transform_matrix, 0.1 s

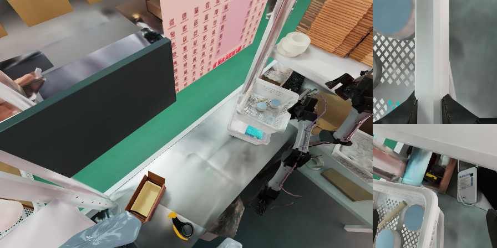R 130 -394 498, 52 -77 -38, -83 -35 -43, 87. L 228 -277 286, 37 -70 -61, -92 -18 -35, 12. Camera 255 707 1260, 36 -36 -86, -71 -70 -1
right matrix: -0.195 -0.831 0.522 0.130 -0.537 -0.354 -0.765 -0.394 0.821 -0.429 -0.377 0.498; gripper: 0.087
left matrix: -0.138 -0.919 0.369 0.228 -0.692 -0.177 -0.700 -0.277 0.709 -0.351 -0.612 0.286; gripper: 0.012

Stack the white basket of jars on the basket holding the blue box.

right matrix: -0.196 -0.831 0.521 0.130 -0.535 -0.355 -0.766 -0.394 0.822 -0.429 -0.375 0.498
left matrix: -0.077 -0.834 0.546 0.258 -0.728 -0.328 -0.603 -0.261 0.682 -0.444 -0.582 0.292; gripper: 0.000
